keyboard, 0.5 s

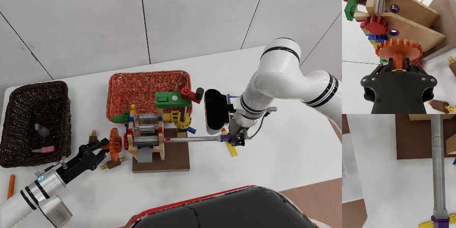R 173 625 239, 0 100 -1, -4 1 100, 12. L -188 636 217, 69 22 69, 2 95 -32, 25. Camera 792, 0 89 45, 100 0 0

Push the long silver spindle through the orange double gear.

R> a42 r1 s1 x12 L> x25
